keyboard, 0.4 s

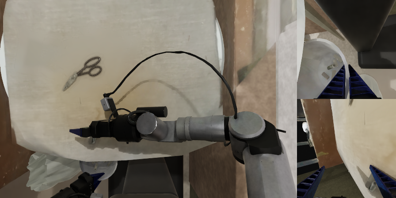R -214 790 -109, -90 44 1, 44 90 0, 103. L -166 920 -326, 60 77 22, 0 28 -96, 9. Camera 847, 3 100 0, 100 -3 0

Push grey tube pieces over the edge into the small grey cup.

R> a3 s54 q3 L> x9
